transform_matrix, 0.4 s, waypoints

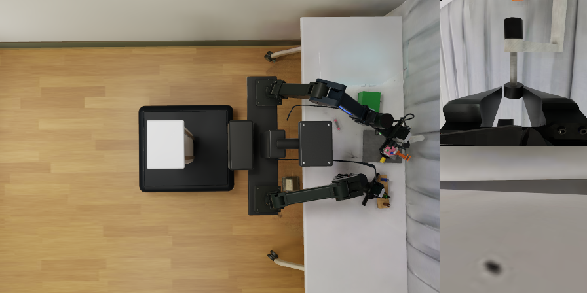R 556 -233 50, 91 -42 -8, 42 91 0, 17. L 545 6 284, 81 -56 -18, 57 82 0, 30. Camera -266 -50 1983, 2 2 -100, 100 1 2
right matrix: -0.076 0.418 0.905 0.556 0.033 0.909 -0.416 -0.233 -0.997 -0.001 -0.083 0.050; gripper: 0.017
left matrix: -0.145 0.566 0.811 0.545 0.102 0.824 -0.557 0.006 -0.984 0.002 -0.178 0.284; gripper: 0.030

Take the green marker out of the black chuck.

right matrix: -0.066 0.422 0.904 0.556 0.035 0.907 -0.421 -0.233 -0.997 0.004 -0.075 0.050; gripper: 0.005
left matrix: -0.145 0.567 0.811 0.545 0.103 0.824 -0.558 0.006 -0.984 0.002 -0.178 0.284; gripper: 0.016
